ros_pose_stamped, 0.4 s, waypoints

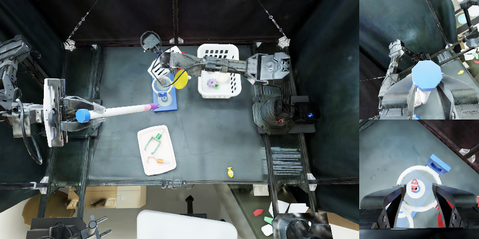R 176 70 204, 45 31 -84, 67 -74 8, 43. L -161 172 548, -4 -99 -12, -87 10 -48, 14. Camera -320 -10 1021, 29 0 -96, -1 -100 0
right_pose: {position: {x: 0.1759, y: 0.0697, z: 0.2036}, orientation: {x: -0.891, y: -0.355, z: -0.277, w: 0.063}}
right_gripper: {position: 0.0429}
left_pose: {position: {x: -0.1614, y: 0.1719, z: 0.5477}, orientation: {x: 0.368, y: -0.653, z: 0.562, w: 0.349}}
left_gripper: {position: 0.0139}

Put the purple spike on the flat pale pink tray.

right_pose: {position: {x: 0.1764, y: 0.0689, z: 0.2197}, orientation: {x: -0.889, y: -0.355, z: -0.282, w: 0.063}}
right_gripper: {position: 0.0444}
left_pose: {position: {x: -0.1630, y: 0.1650, z: 0.5532}, orientation: {x: 0.359, y: -0.652, z: 0.568, w: 0.350}}
left_gripper: {position: 0.0000}
